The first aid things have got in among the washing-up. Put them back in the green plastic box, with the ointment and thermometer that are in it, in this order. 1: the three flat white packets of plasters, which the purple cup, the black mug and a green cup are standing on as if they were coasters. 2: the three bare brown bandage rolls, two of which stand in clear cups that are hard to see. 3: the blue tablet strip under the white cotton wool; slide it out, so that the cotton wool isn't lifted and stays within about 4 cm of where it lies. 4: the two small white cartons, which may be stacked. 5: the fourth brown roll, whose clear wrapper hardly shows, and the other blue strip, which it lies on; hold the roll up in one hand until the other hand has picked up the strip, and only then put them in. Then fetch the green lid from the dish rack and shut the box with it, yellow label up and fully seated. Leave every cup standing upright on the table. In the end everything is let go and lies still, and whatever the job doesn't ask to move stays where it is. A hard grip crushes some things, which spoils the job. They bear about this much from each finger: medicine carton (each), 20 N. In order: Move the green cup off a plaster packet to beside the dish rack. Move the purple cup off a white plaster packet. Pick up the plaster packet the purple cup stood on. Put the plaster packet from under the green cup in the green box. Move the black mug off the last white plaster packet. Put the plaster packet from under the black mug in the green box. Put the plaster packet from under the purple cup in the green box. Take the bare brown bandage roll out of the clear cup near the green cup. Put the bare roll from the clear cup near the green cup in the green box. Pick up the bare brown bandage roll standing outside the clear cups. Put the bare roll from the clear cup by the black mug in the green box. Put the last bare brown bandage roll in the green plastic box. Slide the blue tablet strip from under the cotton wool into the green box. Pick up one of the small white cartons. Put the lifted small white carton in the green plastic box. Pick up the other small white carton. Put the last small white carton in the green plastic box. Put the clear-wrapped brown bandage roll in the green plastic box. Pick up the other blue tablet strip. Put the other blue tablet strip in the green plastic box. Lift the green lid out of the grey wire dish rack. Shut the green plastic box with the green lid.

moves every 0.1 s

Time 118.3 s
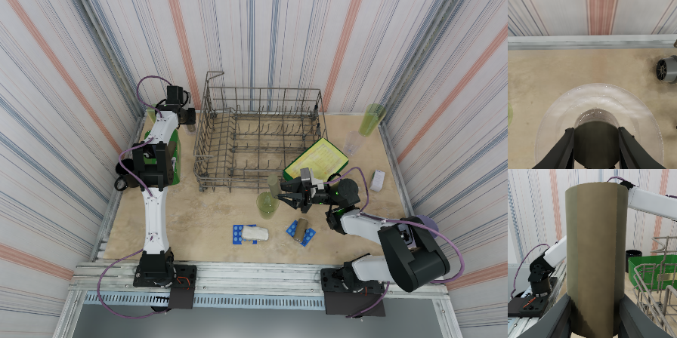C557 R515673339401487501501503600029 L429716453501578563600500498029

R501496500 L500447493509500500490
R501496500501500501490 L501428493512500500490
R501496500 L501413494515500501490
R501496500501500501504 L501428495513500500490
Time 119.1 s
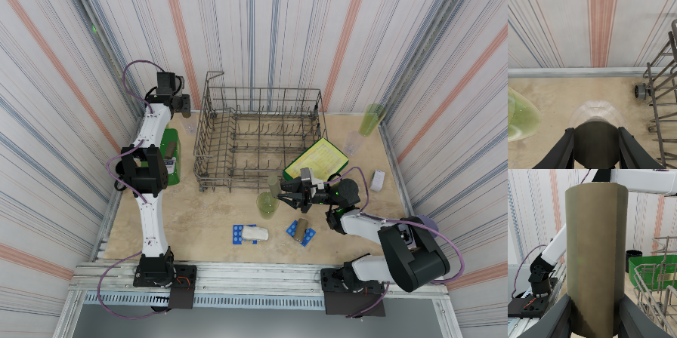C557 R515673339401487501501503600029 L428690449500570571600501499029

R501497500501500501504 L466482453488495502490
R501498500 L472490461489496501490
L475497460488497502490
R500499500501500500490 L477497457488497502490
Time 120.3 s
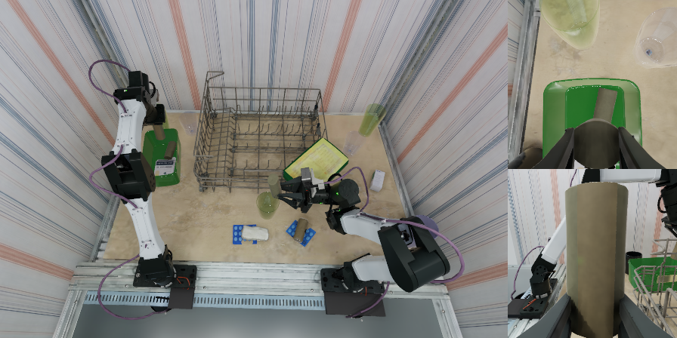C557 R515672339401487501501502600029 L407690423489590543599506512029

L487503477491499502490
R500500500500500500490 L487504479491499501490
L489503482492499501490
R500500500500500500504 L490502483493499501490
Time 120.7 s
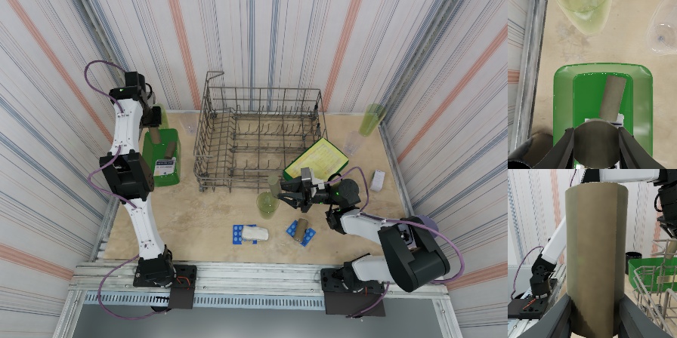C557 R515672339401486501501502600029 L405689419488592538599507514029

L491505484492499501490
R500500500500500500490 L491508484492500501490
L492507487493500501490
R500500500500500500504 L493507489494500501490
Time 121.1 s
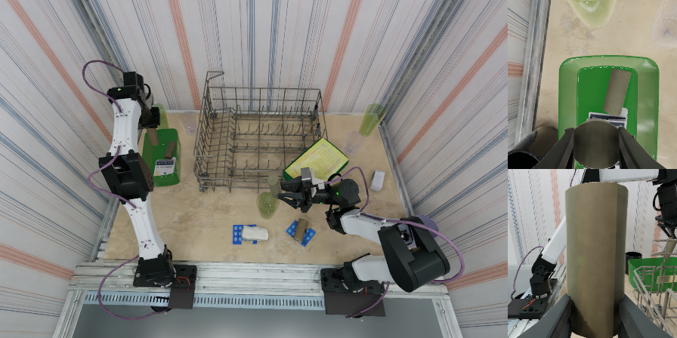C557 R515672339401486501501502600029 L404689417487593535599508515029

L494507491494500500490
L495506492495501500490
R500500500500500500490 L495507493495501500490
L495507492495501500490
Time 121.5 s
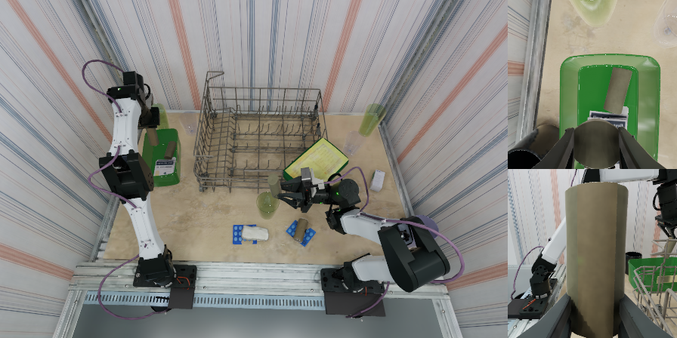C557 R515672339401486501501502600029 L403689417487593534599509515029

R500500500500500500504 L495507492496501500490
L495507492496501500490
L495507492496501500490
R500500500500501500490 L495507493496501500490
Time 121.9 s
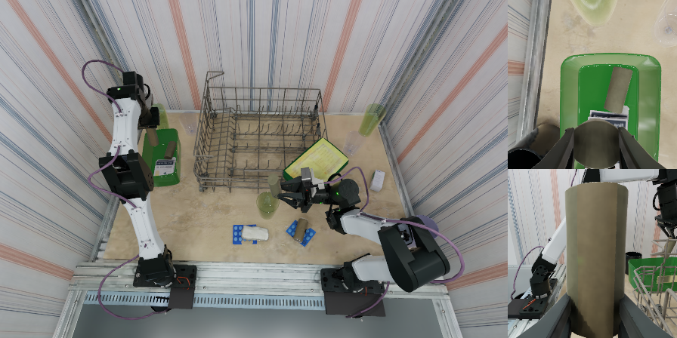C557 R515672339401486501501502600029 L403689417487593534599509515029

L496507493496501500490
R500500500500500500504 L496507493496501500490
L496507493496501500490
R500502501 L496507493496501500490
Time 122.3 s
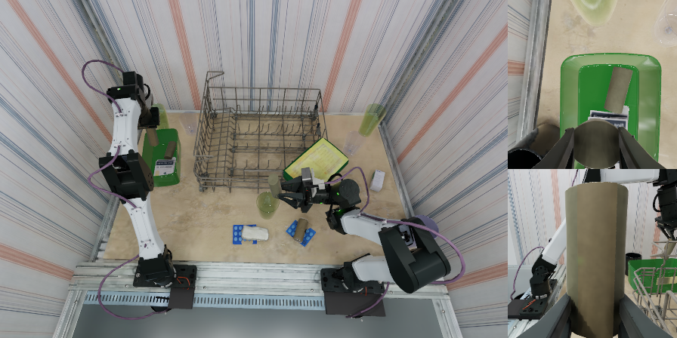C557 R515672339401486501501502600029 L403689417487593534599509515029

R500502501499500500490 L496507493496501500490
R500502501 L496507493496500500490
R500502501499500500504 L498507493496500500490
R500502501 L499506495497500500490
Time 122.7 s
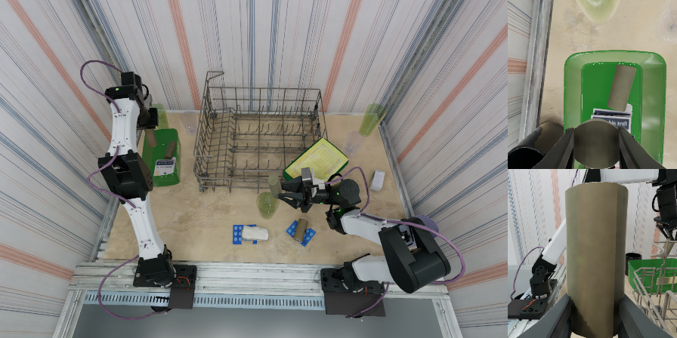C557 R515672339401486501501502600029 L402690416486593533599509514029

R500502501 L500506496
R500502501499500500490 L500506496
R500502501 L500506496
R500502501500500500504 L500505496
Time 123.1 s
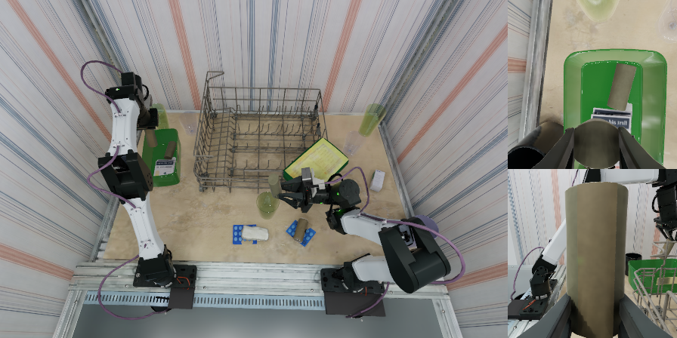C557 R515671339401486501501502600029 L402690416487594533599509514029

R500502501 L500505497
R500503501499501499490 L500504497
R500503501 L500504497
R500503501499501499504 L499515497495500500490
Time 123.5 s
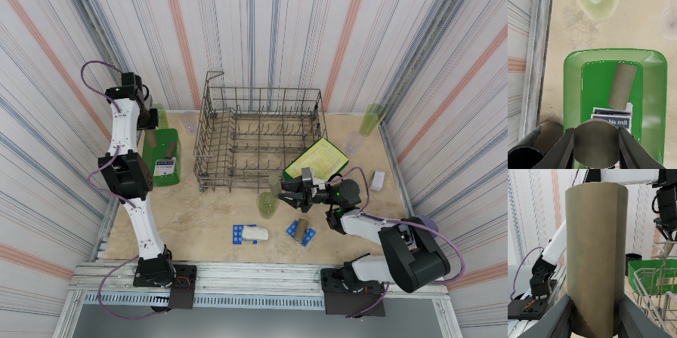C557 R515671339401486501500501600029 L402690416487594532599509514029

R500503501 L498526497491500500490
R500503501 L497538497488500501490
R500502501499500499490 L496545497486499501490
L496542498486499501490
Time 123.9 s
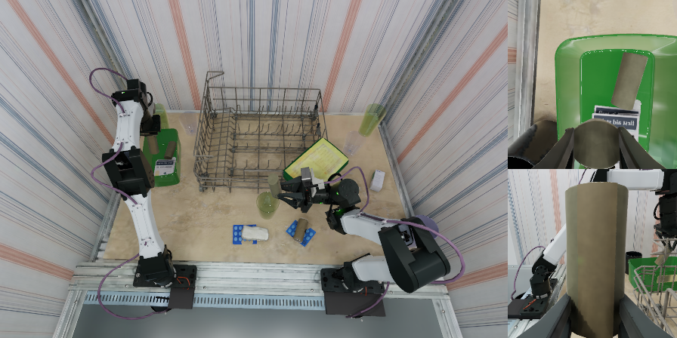C557 R515672339401487501501503600029 L401702416486597521598511513029

R500500500501500500504 L497537498487499501490
L498531498489500502490
L499528496489500502490
R500499500501500500490 L501523495491500501490
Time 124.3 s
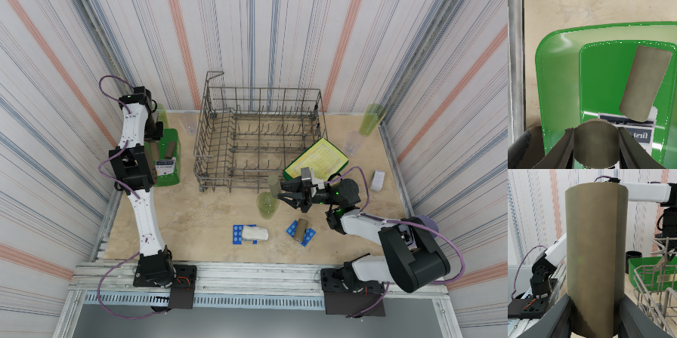C557 R515672339401487501501503600029 L399713417485598511598514513029

L502520497493500500490
R500499500501500500504 L503516500496500500490
L503513504499500501490
L503511509502500501490
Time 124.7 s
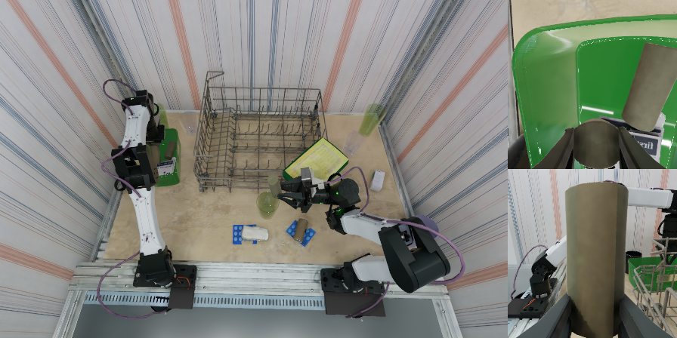C557 R515672339401487501501503600029 L399718416485599508598514513029

R500499500500500500490 L502511514504500502490
L502514515504500501490
R500499500500500500504 L502517516504500501490
L503520515503500501490
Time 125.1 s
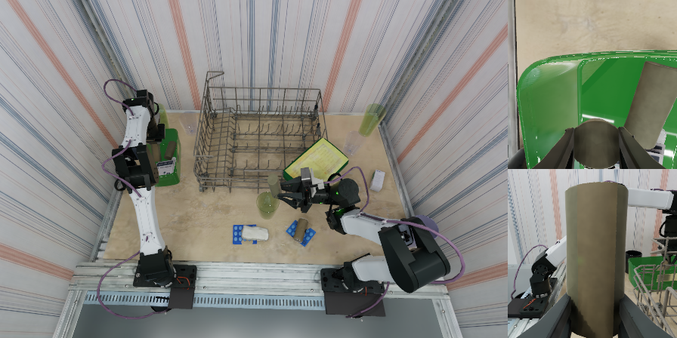C557 R515673339401487501501503600029 L398719420484598513598515513029

R501499500501500501490 L503521515503500501490
R501498499 L503519513
R501498499501500501504 L503519510
L504519507500499500515
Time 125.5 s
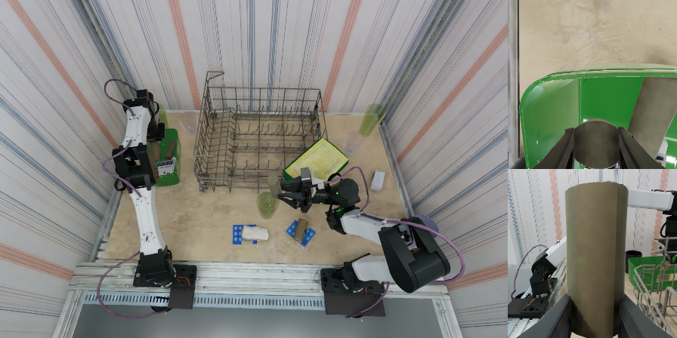C557 R515673339401487501501503600029 L397719422483597515598515514031

R500498500501500501490 L504518506500499500515
R501498500 L504518505499499500511
R501498499501500501504 L505514502
R501498499 L505510502
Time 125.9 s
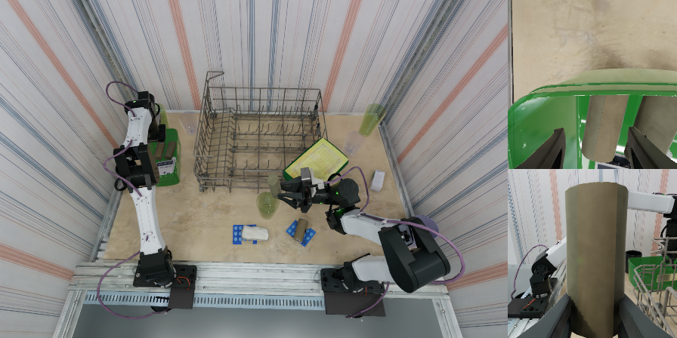C557 R515673339401487501501503600029 L397722423483597515598515514043

R500498499 L505507502
R501498500501500501490 L505494501504501497500
R501498500 L506481499508503495500
R501498499501500501504 L507459496512503496500
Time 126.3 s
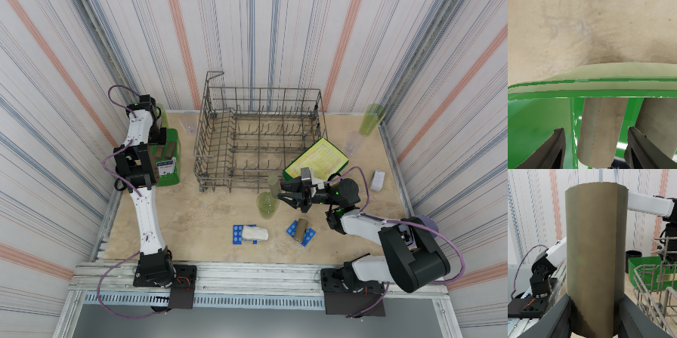C557 R515673339401487501501503600029 L398726420485598512598514512043

R500498499 L506427499519503498500
R501498500 L503424507520502500500
R501498500501500501490 L509422501521505499500
R501498500 L516433492519507497500
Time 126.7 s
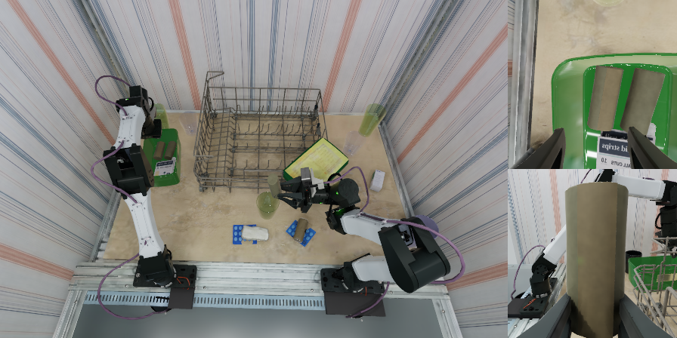C557 R515673339401487501501503600029 L399708419485595526599512512043

R500498499501500501504 L530442477517512492519
R501498499 L539440473519516490519
R500499500501500500490 L546436471521518488509
L551435472523520487500
